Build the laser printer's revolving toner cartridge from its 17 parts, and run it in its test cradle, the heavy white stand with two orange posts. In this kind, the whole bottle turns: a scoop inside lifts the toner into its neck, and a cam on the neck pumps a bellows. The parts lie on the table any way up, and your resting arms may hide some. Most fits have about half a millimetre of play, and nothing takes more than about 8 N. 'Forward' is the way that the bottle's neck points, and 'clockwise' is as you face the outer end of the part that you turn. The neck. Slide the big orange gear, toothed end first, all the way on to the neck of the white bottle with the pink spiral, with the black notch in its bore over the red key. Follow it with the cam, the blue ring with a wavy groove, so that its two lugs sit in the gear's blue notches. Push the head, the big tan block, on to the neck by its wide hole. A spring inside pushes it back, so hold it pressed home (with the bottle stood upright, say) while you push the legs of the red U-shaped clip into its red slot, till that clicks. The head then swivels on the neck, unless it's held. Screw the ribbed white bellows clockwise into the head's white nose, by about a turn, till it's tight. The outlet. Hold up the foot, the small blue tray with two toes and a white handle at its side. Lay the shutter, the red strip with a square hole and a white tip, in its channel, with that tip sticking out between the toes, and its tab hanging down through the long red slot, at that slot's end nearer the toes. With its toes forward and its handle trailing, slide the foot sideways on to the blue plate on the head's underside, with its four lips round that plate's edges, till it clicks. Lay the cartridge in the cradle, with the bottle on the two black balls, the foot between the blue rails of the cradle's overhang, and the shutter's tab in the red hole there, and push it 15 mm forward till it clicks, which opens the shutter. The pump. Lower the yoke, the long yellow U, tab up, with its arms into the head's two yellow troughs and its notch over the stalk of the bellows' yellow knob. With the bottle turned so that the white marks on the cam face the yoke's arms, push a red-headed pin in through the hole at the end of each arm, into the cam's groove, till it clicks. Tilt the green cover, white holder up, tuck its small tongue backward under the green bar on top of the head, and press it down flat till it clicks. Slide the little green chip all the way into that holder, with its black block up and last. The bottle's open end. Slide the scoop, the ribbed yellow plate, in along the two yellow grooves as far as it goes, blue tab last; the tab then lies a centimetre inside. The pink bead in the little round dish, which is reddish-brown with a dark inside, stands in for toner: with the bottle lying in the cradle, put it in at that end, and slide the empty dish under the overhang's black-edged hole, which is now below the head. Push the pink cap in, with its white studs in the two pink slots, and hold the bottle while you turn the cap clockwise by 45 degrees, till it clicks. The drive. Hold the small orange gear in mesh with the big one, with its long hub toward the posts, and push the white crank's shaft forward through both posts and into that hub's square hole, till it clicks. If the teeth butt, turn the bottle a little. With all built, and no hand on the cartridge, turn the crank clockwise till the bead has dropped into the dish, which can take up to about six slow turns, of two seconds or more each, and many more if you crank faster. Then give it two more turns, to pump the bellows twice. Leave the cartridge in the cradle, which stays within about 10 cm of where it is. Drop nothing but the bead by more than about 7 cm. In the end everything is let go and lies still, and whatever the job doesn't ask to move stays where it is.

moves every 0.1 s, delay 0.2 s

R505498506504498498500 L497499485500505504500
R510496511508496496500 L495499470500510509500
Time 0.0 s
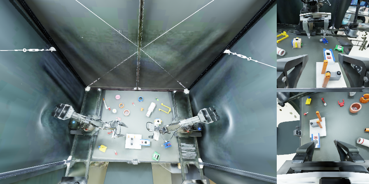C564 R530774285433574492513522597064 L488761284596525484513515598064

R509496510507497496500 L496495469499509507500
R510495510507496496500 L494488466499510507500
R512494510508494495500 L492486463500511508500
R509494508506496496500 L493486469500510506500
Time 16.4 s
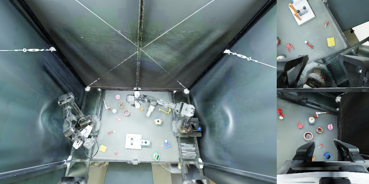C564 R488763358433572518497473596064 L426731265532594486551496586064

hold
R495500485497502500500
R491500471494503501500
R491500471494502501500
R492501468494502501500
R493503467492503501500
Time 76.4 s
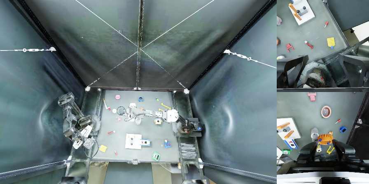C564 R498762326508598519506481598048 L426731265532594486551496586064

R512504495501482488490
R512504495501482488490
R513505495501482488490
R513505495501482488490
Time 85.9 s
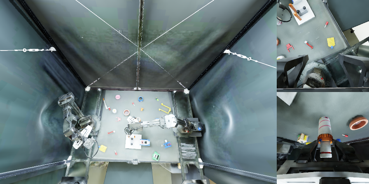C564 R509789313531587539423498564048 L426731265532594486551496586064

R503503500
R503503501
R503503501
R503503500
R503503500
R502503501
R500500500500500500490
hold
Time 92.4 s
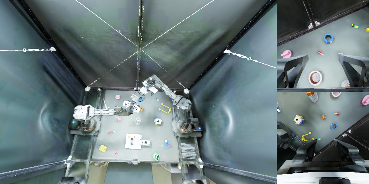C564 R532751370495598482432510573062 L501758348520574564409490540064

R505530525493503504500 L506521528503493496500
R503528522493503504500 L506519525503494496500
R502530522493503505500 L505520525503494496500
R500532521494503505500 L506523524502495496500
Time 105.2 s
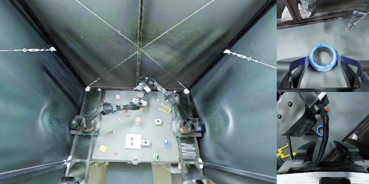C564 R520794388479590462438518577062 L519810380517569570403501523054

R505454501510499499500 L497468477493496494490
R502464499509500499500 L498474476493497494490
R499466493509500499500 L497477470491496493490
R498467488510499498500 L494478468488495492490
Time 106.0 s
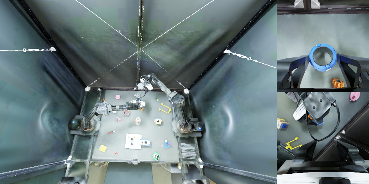C564 R522768386481596480438504578062 L514800367517580558401512511054

R498473484512499499500 L493478477489494492490
R500472482513500499500 L492477476487494492490
R500475484511500500500 L493478480489495493490
R500475483512499500500 L493477481489494493490
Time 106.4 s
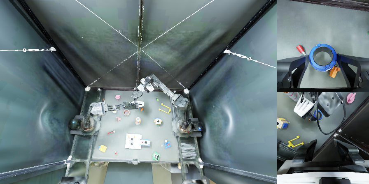C564 R523757381481598493438494578062 L510795359519586547402521501054

R501475481513500500500 L491477480487494492490
R500479483512500500500 L492479483489495493490
R501475479514499501500 L492476483487494492490
R503472477517499502500 L492472480485494491490
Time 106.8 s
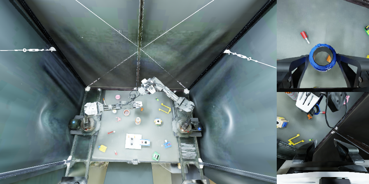C564 R524746375480598508438481576062 L507789352523591536404528490054

R505468473519499504500 L492467478483494489490
R505468471520498505500 L492466478482494488490
R506471473520498505500 L494465477482494487490
R505473474520498506500 L496464478482494487490
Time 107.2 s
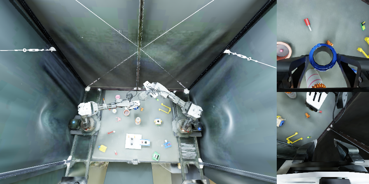C564 R526734366475593528439463570062 L505781344531593520409535478054

R504478475519498507500 L498462478483495486490
R503480475519497507500 L499462478483495485490
R501484475518496508500 L501460479484496485490
R498486475518495509500 L502460481484496484490
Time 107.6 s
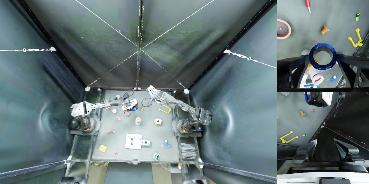C564 R530721356466581548443442558062 L503769336545589504417543464054

R495495485512496505500 L502473488490498489490
R492498483511495505500 L503473489490498489490
R490498480512495507500 L504469487488497487490
R489499482510495505500 L503474491490497489490
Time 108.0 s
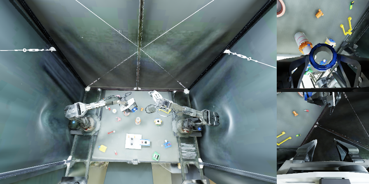C564 R532714348455567560449426544062 L503757330558581492425549455054

R484502477510493506500 L504472491490497488490
R480505473512492508500 L505467490488497486490
R474507464512490509500 L507463489487497485490
R470511461511489507500 L507464492487496485490
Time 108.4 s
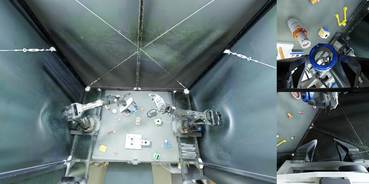C564 R531711341445554564456416532062 L504748325569571484434552447054

R474512470509492504500 L506473494490496488490
R473516472507493503500 L506475496490496489490
R472519473506493502500 L507477496490496489490
R472520472505493501500 L508478498490495489490
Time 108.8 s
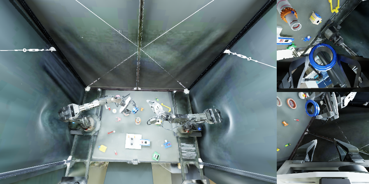C564 R526711330434540563463409520062 L506737322580556478444555438054

R479516480505495500500 L506486499493497493490
R482516484504497499500 L506491500494497495490
R482516485503497499500 L506494499494497496490
R481517484503497498500 L507494500495497496490
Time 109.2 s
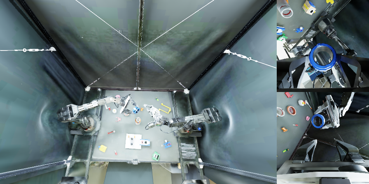C564 R520713322429535561467407515062 L508730321586546477453554431054

R483515486503497498500 L506494499495497496490
R485515487502497498500 L505495498496498496490
R485514489502498499500 L505496497496499497490
R485514488502498499500 L505496497496499497490
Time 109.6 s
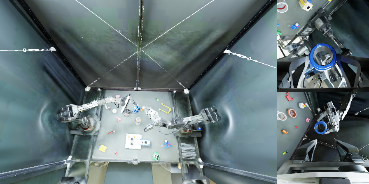C564 R517716319427534560467406513062 L509729321589541479458553426054

R486514488503498498500 L505496497496499497490
R486514488503497498500 L505496497496499498490
R488513491502498498500 L504498497
R490512493502499498500 L503499498
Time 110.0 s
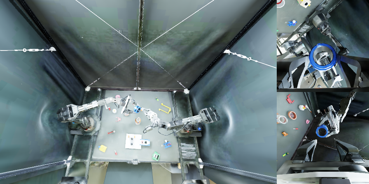C564 R515717317426533559468406512062 L510727321590537479461551424054

R491511494502499498500 L503499497
R491511494502499498500 L503500497
R491510494502499498500 L503500497
R491510494502499498500 L503500497
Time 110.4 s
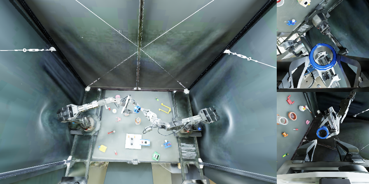C564 R515717316426532559468406512062 L510727321591537479461551423054

R492510495502499497500 L503500498
R492510495502499497500 L503500498
R492509495502499498500 L503500498
R492509495502499498500 L503500498
R492509495502499498500 L503500498
R492509495502499498500 L502500498
R492509495502499498500 L502501498
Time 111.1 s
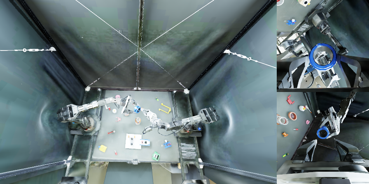C564 R515717316426532559468406512062 L510727321591536479462551423054

R492509495502499498500 L502501499
R492509495502499498500
R493507496
R496504497
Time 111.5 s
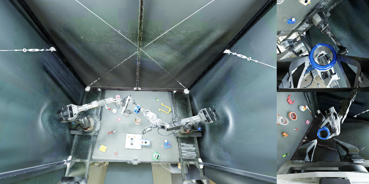C564 R514718316426533559467406511062 L510726320591536478461550423054

R498501498
R498501499
R498501499
R498501499
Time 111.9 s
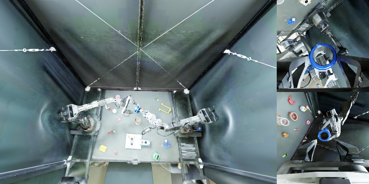C564 R513720315426533559466406510062 L510727320591536478461550422054

hold
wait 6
R493504505502499500500
R487508509504498499500
R486509511504499499500
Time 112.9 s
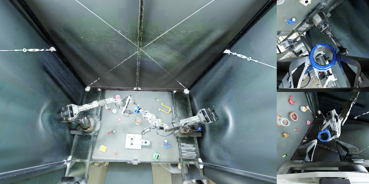C564 R512720315426533559466406509062 L511727320591536478461550422054

R488508514
R490506512
R491503512
R495499509
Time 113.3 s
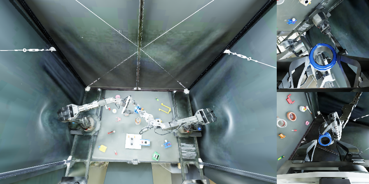C564 R508723316425531558465407505062 L511727320591536478461550422054

R495498508
R494498508
R493498509
R493498510
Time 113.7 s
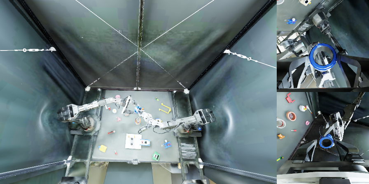C564 R506725318425532558464407505062 L511727320591536478461550422054

R495497509
R495497507
R496496506 L500499497
R497496506 L500500497
